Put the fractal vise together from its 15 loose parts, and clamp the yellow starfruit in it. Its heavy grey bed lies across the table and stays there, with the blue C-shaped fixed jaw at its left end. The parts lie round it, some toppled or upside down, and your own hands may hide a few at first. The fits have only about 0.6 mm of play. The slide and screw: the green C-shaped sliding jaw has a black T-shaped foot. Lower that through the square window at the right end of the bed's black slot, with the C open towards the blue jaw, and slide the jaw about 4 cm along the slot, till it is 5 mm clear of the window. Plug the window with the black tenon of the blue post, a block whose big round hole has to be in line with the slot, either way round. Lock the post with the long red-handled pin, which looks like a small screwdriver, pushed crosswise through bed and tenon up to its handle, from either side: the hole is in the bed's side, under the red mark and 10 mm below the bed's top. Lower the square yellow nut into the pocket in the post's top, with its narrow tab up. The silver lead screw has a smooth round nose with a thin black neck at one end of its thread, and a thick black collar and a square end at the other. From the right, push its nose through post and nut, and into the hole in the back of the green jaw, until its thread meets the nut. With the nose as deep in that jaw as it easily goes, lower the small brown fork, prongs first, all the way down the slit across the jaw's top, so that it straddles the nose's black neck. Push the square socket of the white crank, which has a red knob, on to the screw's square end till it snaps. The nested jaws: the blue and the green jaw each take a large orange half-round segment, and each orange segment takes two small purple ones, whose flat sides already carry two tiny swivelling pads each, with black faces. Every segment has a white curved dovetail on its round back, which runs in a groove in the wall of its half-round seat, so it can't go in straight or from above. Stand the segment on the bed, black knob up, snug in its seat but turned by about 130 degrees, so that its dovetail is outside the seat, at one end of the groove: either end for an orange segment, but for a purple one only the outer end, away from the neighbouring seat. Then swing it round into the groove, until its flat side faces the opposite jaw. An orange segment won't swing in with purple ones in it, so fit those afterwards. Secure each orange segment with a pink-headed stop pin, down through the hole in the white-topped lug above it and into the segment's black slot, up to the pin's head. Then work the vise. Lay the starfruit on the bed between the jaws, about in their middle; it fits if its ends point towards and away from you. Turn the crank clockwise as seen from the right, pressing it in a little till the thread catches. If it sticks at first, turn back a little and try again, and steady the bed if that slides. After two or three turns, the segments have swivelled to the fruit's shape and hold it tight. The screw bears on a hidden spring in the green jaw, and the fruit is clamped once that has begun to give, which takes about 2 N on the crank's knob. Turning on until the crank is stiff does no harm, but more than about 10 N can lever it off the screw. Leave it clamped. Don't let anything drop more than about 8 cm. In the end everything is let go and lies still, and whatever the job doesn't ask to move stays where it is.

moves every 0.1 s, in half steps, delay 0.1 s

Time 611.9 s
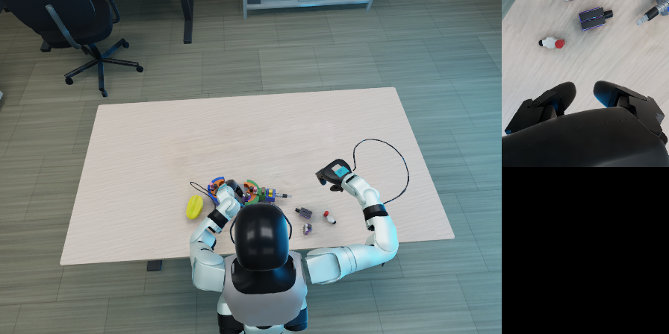C561 R565731359499600500426499567020e584695300 L485759357557578473488540591055e455725311

L500502477
L501502476495500496500
L506504475495502496500
L511502477495502496500
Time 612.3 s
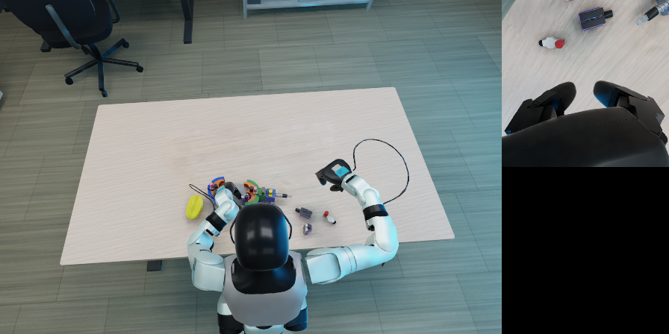C561 R565731359499600500426499567020e584695300 L484759355556579475487539591056e454725310

L514502477493502497500
L500500500500500500500
L500500500
hold
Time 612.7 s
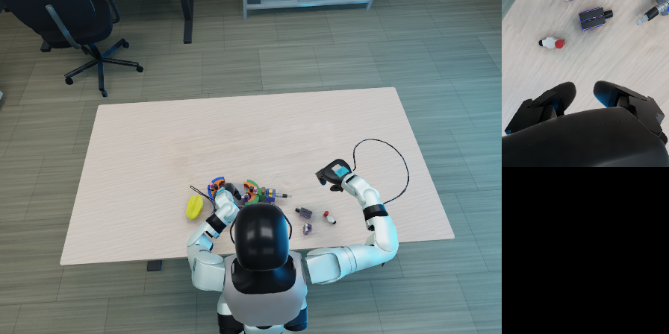C561 R565731359499600500426499567020e584695300 L484759354556579476486538592057e453726309

hold
hold
L496504498493498497500
L490504499490498495500
L487506501489498493500
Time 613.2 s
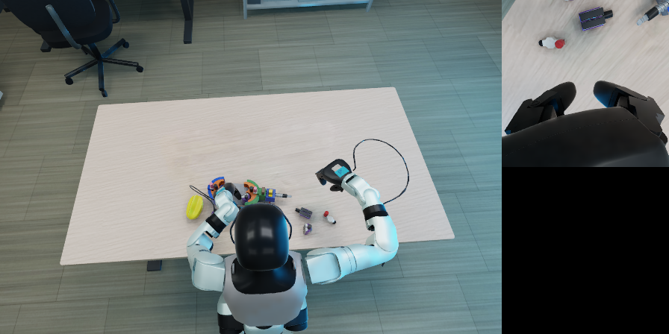C561 R565731359499600500426499567020e584695300 L484759354557578475487539591057e453726309

L487506506491498496500
L487504513
L487502520
L487500517
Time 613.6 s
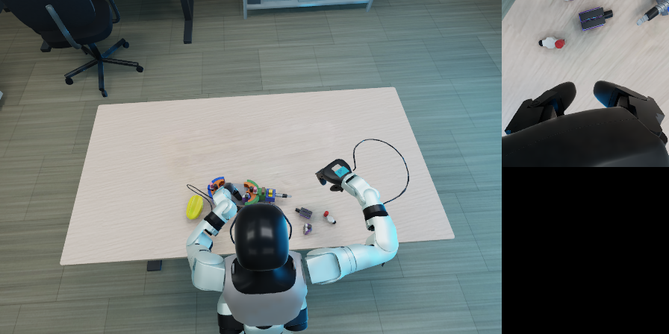C561 R565731359499600500426499567020e584695300 L484760354559575470490544589057e453725310

L492500517
L494500518
L497500521
L497500521
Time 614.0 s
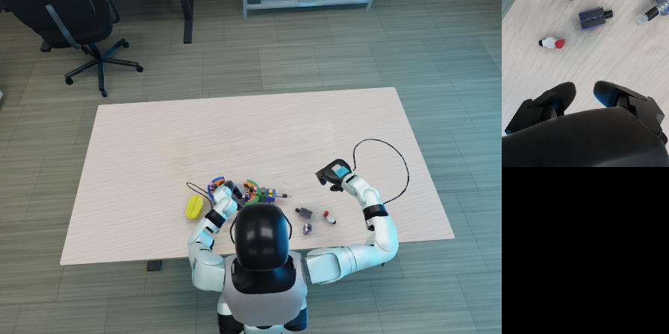C561 R565731359499600500426499567020e584695300 L484760356560574469490545589057e454724311

L498500513
L500500504502496503500
hold
L493500497502496503500
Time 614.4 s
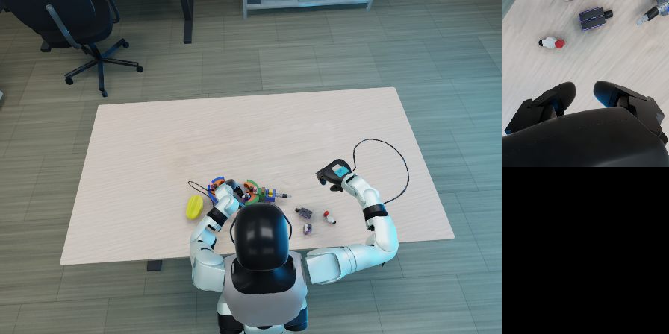C561 R565731359499600500426499567020e584695300 L486760357560574469491545589057e456724312

L490502492502494503500
L489502493503494505500
L489502490500496504500
L490504487
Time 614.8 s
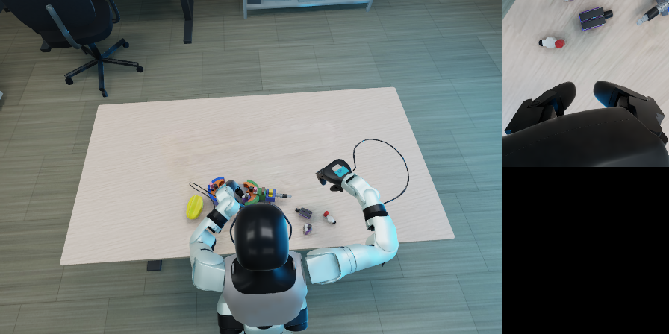C561 R565731359499600500426499567020e584695300 L486759356560575471490543590057e455725311

L492504484
L493506481
L500500500500500500500
L500500500
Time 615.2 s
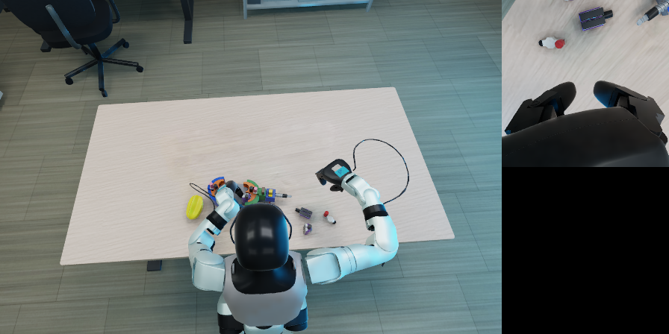C561 R565731359499600500426499567020e584695300 L486758356559576473490540591058e455725310

hold
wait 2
L491504501499498503500
L487506501498496504500
L483508503498496504500
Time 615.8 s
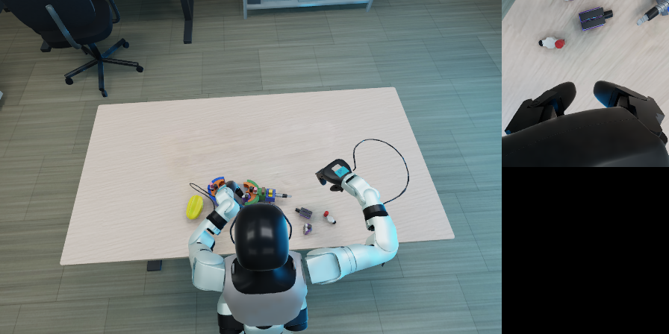C561 R565731359499600500426499567020e584695300 L486759355559576472490541591058e455725310

L479506504498494504500
L475504506
L472502508
L480502513
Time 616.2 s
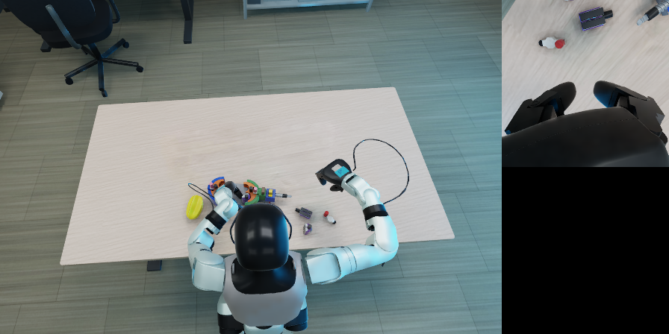C561 R565731359499600500426499567020e584695300 L484759355559575471490543590058e454725310

L489502516
L495500519
L499498522
L502498518
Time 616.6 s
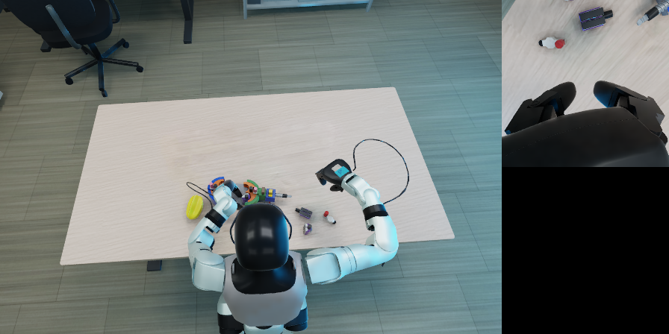C561 R565731359499600500426499567020e584695300 L484760357559575470489544589058e455724311

L504500514
L505500511
L502500503
L498500497
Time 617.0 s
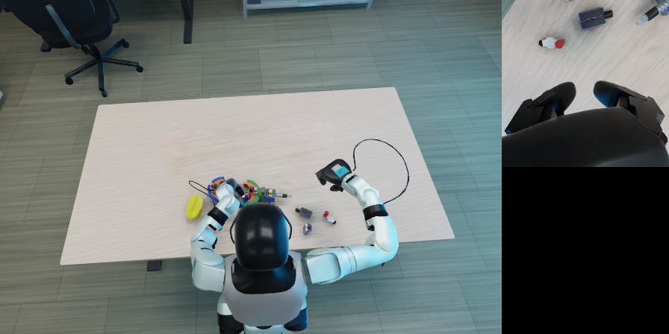C561 R565731359499600500426499567020e584695300 L486760358560575470490544589058e456724312

L496500493
L493500493
L489500493503498505500
L486500492503498505500
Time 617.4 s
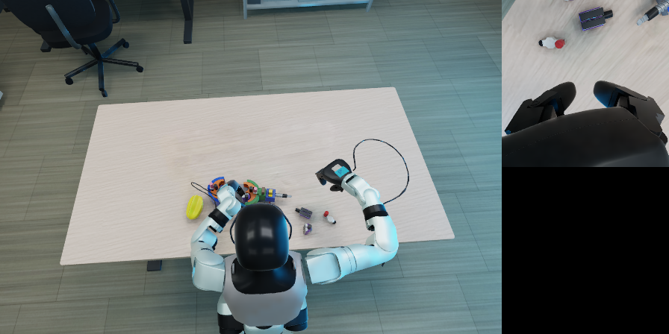C561 R565731359499600500426499567020e584695300 L487759356560575470490544589058e456725312

L485502488
L484502486
L487504482
L490504480
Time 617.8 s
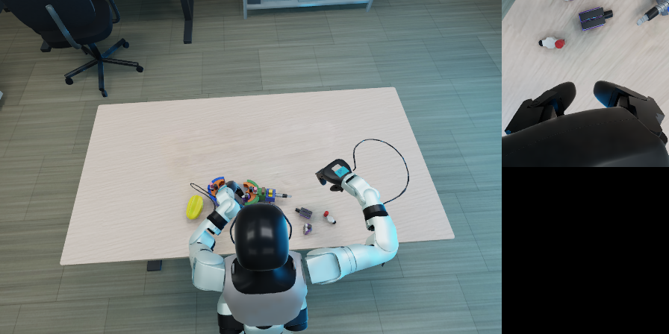C561 R565731359499600500426499567020e584695300 L486759355559576473490540591058e455725310

L495506480
L500500500500500500500
L500500500
hold
